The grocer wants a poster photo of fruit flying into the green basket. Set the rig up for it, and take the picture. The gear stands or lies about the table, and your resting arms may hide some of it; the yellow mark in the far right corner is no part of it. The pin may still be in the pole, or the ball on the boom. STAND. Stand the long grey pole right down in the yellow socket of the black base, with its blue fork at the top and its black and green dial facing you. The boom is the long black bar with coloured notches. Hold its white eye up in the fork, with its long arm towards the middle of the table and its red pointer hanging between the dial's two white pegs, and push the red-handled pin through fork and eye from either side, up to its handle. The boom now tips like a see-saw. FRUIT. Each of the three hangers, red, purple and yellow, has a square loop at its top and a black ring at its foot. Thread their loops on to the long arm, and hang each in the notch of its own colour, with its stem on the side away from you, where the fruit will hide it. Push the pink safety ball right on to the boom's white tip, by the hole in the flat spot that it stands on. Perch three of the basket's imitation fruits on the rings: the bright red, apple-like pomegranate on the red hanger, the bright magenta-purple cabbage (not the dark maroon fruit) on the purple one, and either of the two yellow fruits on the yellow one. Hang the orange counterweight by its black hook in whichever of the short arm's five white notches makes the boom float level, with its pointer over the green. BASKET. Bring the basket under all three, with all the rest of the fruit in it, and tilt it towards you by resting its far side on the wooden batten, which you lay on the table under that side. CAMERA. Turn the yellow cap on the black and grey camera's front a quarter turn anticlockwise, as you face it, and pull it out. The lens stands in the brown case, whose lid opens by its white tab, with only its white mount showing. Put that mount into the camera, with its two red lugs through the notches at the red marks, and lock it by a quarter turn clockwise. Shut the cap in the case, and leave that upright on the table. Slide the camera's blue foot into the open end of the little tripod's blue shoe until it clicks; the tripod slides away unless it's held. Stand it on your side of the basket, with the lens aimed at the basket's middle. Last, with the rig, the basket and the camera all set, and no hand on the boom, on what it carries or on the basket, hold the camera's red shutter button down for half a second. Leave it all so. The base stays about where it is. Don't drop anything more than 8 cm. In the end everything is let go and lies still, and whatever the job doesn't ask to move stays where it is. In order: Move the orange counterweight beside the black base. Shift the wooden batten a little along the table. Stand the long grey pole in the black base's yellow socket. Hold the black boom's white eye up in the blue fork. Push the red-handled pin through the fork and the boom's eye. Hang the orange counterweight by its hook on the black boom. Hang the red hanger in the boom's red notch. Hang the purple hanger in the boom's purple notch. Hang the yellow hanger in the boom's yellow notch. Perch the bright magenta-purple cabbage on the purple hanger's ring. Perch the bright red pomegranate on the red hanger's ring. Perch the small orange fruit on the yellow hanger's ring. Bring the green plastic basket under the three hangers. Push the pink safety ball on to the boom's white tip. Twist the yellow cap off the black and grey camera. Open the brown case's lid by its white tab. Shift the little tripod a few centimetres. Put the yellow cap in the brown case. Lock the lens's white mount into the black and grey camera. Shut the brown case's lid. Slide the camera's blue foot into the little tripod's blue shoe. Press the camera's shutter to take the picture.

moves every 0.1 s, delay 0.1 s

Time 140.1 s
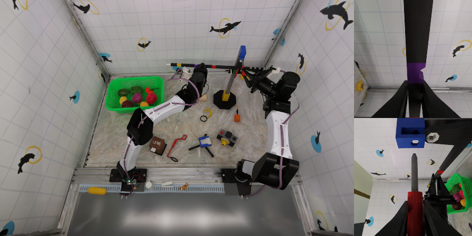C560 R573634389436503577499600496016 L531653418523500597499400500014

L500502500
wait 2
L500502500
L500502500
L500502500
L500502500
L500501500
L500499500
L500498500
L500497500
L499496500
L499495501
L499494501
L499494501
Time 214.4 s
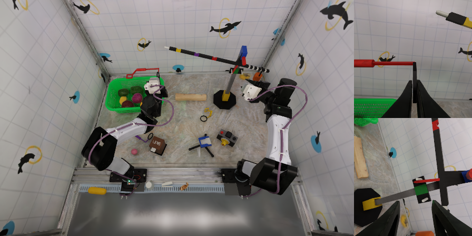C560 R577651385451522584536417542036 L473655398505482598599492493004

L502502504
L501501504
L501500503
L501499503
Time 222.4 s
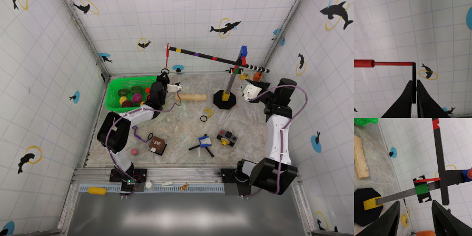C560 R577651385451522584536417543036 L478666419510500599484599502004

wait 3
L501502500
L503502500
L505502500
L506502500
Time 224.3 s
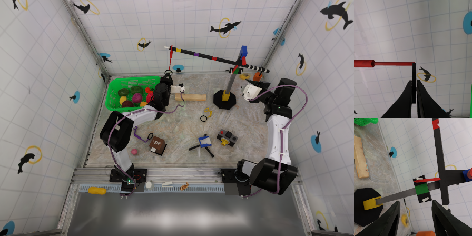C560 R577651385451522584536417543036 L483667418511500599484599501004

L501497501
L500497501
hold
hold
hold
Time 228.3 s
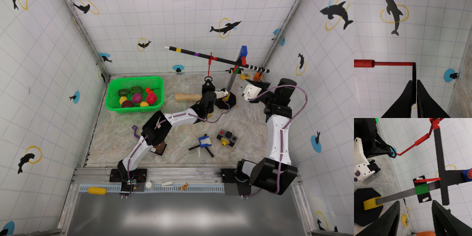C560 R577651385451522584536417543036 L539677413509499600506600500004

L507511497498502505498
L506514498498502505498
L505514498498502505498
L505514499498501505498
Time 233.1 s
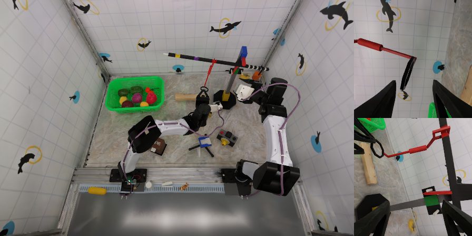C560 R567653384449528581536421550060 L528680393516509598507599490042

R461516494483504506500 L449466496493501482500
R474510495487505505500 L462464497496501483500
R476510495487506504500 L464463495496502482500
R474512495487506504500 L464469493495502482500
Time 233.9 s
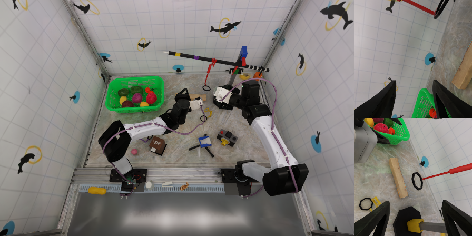C560 R545662379446545572539438568060 L507672390521518596527594477042

R464518494485504502500 L458474490494503481500
R473512497488505501500 L464474492496502483500
R474511497489506501500 L466473491496502483500
R471511495489506500500 L467477489495503483500
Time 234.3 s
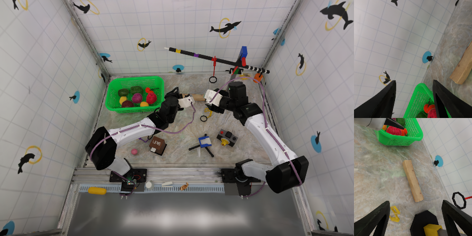C560 R535668377446553565539447575060 L496668388525520595538588471042

R463514492488505500500 L460478488493503482500
R472511496490505500500 L466478490495502484500
R474511496491507500500 L467476488495502483500
R471510494491507500500 L468480486494503483500
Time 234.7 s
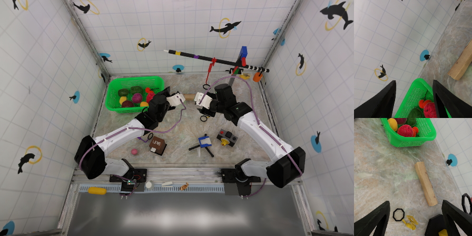C560 R524673373448561559539455580060 L486664386530523593549579465042

R462512490491506499500 L461481485493504483500
R471509494492506499500 L468481486495503485500
R472510494493507499500 L469479484495504485500
R470509494493508499500 L469481481494505485500
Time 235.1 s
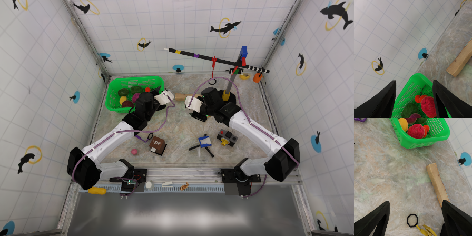C560 R515677369449567555539461583060 L476662385534525591557571460042

R461511490493507499500 L462481480492504484500
R469509493494506499500 L469481481494503486500
R471510493495507499500 L473482477494505486500
R469510493495508499500 L472483475493506487500
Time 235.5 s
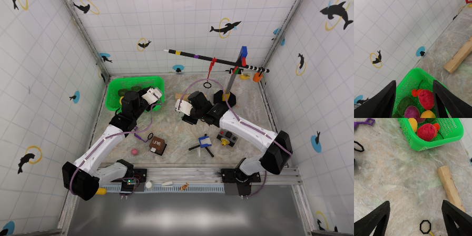C560 R504681365452571551540465585060 L465659382538527589564561454042

R461511490495507499500 L464479473492505486500
R468510492496507499500 L474477475495504487500
R470511493496508499500 L479473471496505487500
R468510493497508499500 L479472468496505486500
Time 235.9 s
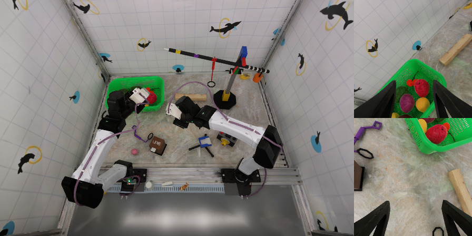C560 R494685362454574549541469585060 L454659378541532585570549448042

R460512491496508499500 L471470465495504485500
R468512492497507499500 L479471468497504488500
R470514493497507499500 L485473465497505487500
R469514493497508500500 L487478463496506487500
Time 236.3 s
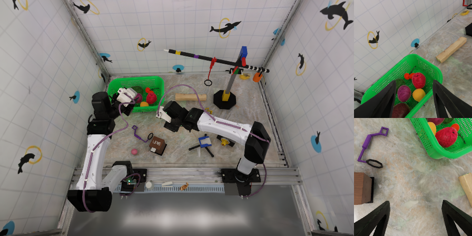C560 R483688358456576548544471585060 L444656372544534583575537446042

R460515492497508500500 L480478460495504486500
R468515493497507500500 L488477465498504488500
R469518493497507500500 L495480464499504488500
R469519493497508500500 L497485463499504488500
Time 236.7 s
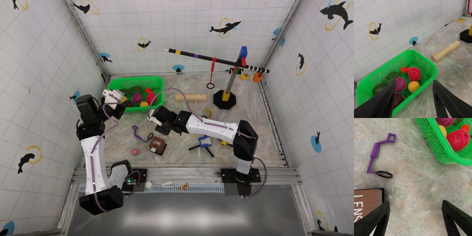C560 R473692355458577547547475584060 L435654366546534582581523445042

R461521492497508501500 L490486461499501487500
R468519492498506500500 L495485467501502490500
R470523492497506500500 L502488470502503491500
R469524494497507501500 L505491472502503492500
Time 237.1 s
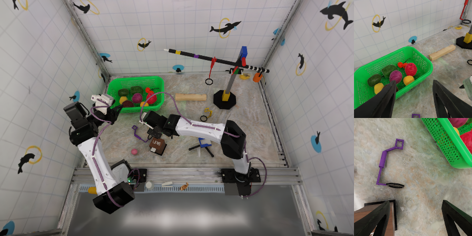C560 R462697353458578546551478583060 L428654359547532583585509449042

R463526493496507502500 L502493472502500492500
R472524492497506501500 L504493476502500494500
R473526490497506501500 L508494480503501495500
R474525491497505502500 L510496483503502496500
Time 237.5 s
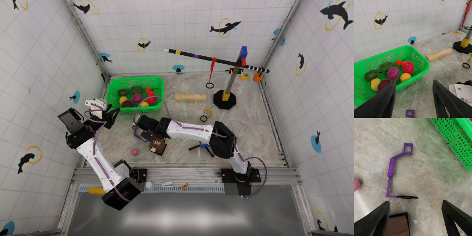C560 R453704351459580544554483582060 L425655354547529584587501451042

R471525491497505503500 L508497484503501497500
R476524492497504502500 L508499486502501497500
R477521492497504502500 L509499488502502498500
R478516493498503503500 L510497489502502499500
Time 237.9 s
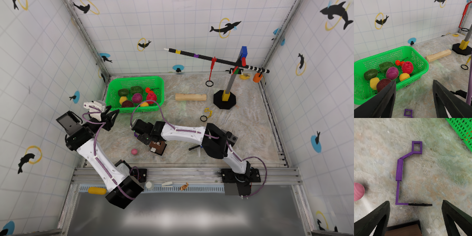C560 R448710349460581542557486581060 L424655352546527584588500452042

R480515492498502503500 L510496490
R483516491498502502500 L509496491
R483516492498501502500 L509496491
R483513493499501503500 L508496492
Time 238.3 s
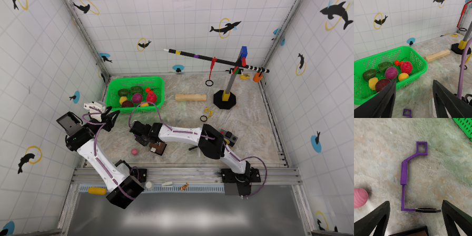C560 R445713348460581542558488580060 L425655351547527584587500451042

R484513492499501503500 L505498495
R483513491499501503500 L503500498
R482515491498501503500
R484514492
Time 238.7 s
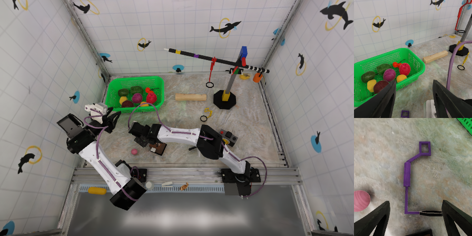C560 R444714348459581541559489580060 L427654350548525584587501451042

R486511494
R487508494
R487507494
R488508494
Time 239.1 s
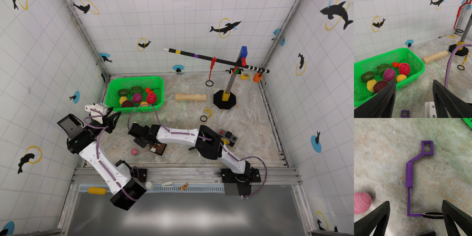C560 R443715347459581541560490580060 L427654349548525584587501451042

R489509494
R491509494
R494505496
R496500499
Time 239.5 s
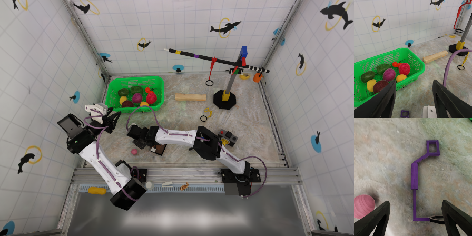C560 R441718346459581541560491580060 L427654349548525584587501451042

R498497501
R499498501
hold
hold
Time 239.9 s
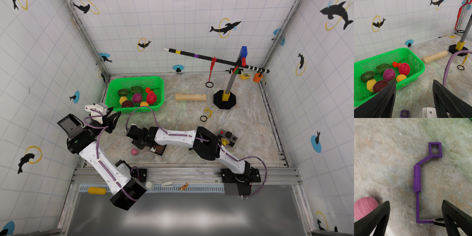C560 R440717346457581541560492580060 L427654349548525584587501451042

hold
hold
hold
hold
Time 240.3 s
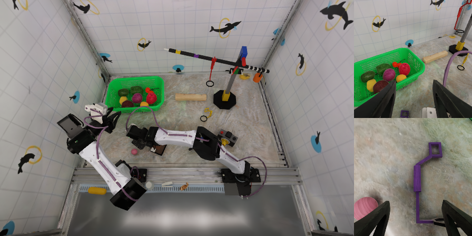C560 R440717346457581541560492580060 L427654350548525584587501451042

hold
hold
hold
hold
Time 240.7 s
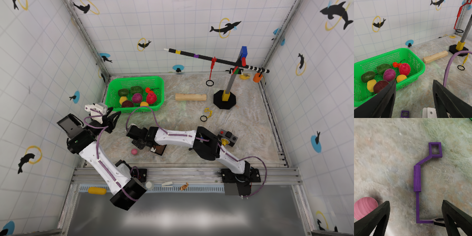C560 R440717346457581541560492580060 L427654350547525584587501451042

hold
hold
hold
hold
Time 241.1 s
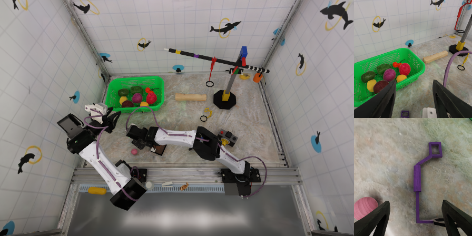C560 R440717346457581541560492580060 L427654350547525584587501451042

hold
hold
hold
hold
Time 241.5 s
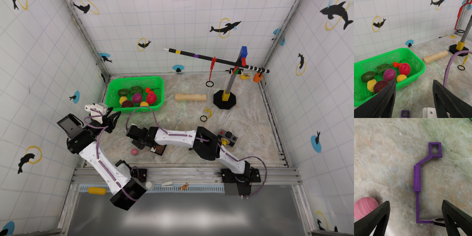C560 R440717346457581541560492580060 L427654350547525584587501451042

hold
hold
hold
hold
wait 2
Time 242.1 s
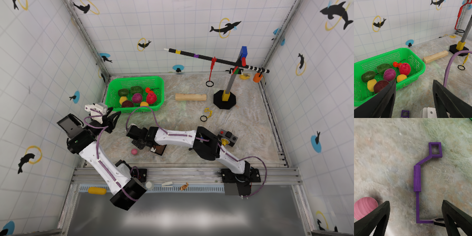C560 R440717346457581541560492580060 L427654350547525584587501451042

hold
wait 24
R496509507500500499480
R492516512500500499480
R489519513500500499489
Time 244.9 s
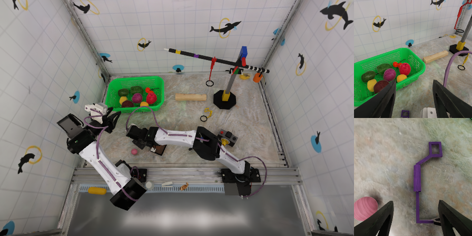C560 R440719346458581540560491580041 L427654350547525584587501451042

R487519514
R488513515
R487507513
R487503511501500503500
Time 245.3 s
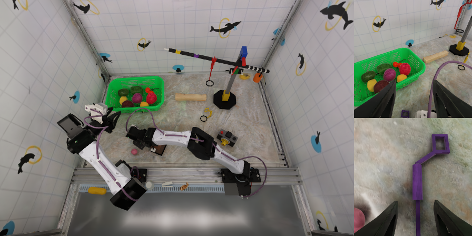C560 R438726349461583540560490579041 L427654350547525584587501451042

R487502509501499503500
R488503509500499503500
R488503509500499503500
R489503509501499503500
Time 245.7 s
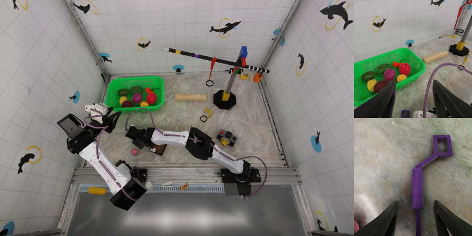C560 R437728349461583540560490579041 L427654350547525584587501451042

R490502509501499503500
R490501508501499503500
R489499508501499504500
R490498508501499504500
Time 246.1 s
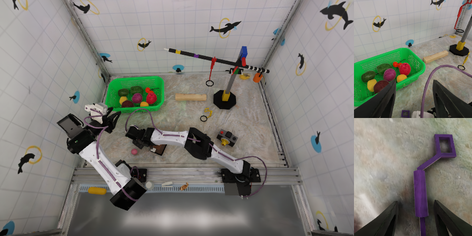C560 R436730350461583540560490579041 L427654350547525584587501451042

R491498507501499503500
R491498507501499503500
R491498506501499503500
R491498506501500503500
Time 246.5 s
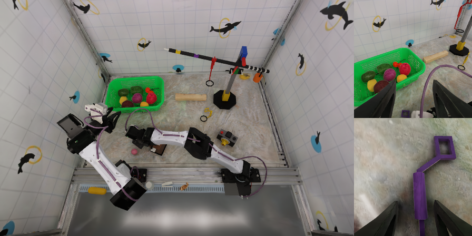C560 R436730351461583540560490579041 L427654350547525584587501451042

R493498505
R495498503
R497498502
R498498501
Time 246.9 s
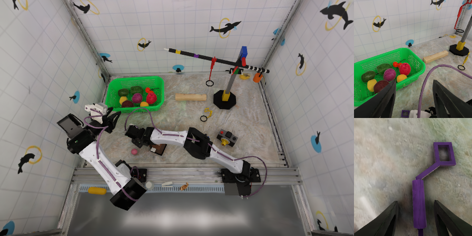C560 R434730352459582541560491579041 L427654350547525584587501451042

R498498500
hold
R500499500500500500460
R500500500500500500460
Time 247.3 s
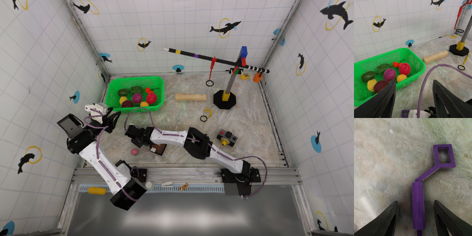C560 R434729352459581541560491579018 L427654350547525584587501451042

R500500500500500500482
R500500500500500500489
R500500500500500500489
R500500500500500500489
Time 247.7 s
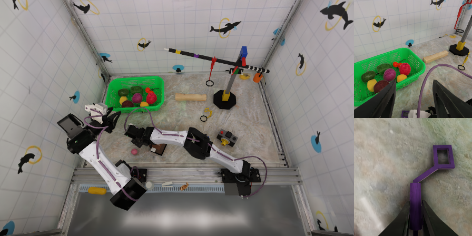C560 R434729352458581541560491579012 L427654350547525584587501451042

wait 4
R501488500
R503476500
R509464503497500501490 L501500500498501498500
R517457505495499501490 L503501500497502496500
R525450510493499503490 L505500500495502493500
R529437512492499506490 L508499501493502489500
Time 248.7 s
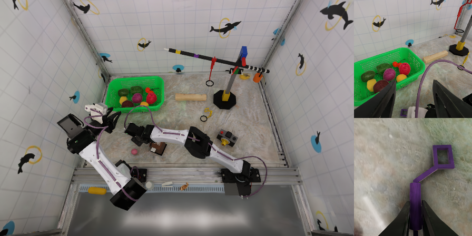C560 R434727354458582538560494580012 L427654350547526584587500451042

R527434509493499508490 L509498502492502488500
R528438506492498508490 L513495503491501485500
R530447503491497507490 L516493505491500484500
R534455501490497506490 L517492506491499484500
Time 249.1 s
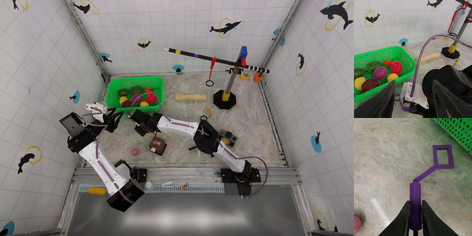C560 R441711361452581534562504579012 L431654350553526581585487449042

R536455501490497507490 L519493508492498483500
R537451500490498508490 L521492510493496482500
R536447499490497509490 L523491512494495482500
R526456494493497507490 L512489512496494487500
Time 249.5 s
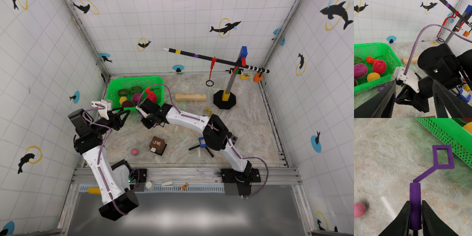C560 R450703366447580527562515577012 L439655351560524576579468448042

R527459492493497508490 L510488514498492487500
R530462490492497507490 L512490517499492485500
R536458492491498508490 L521494516499493483500
R530459495493499508490 L514490515501492487500
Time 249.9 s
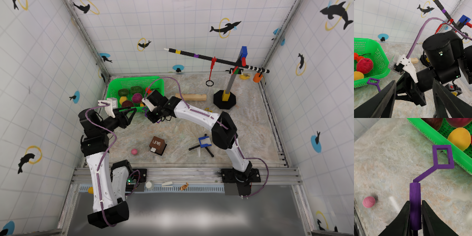C560 R457694369441578521560525576012 L447655352563521575574454451042

R532456494494499509490 L511484516503491486500
R532457490493499509490 L512483517504490485500
R536457489491499509490 L518487516503492483500
R531461490492499508490 L513485514504492485500
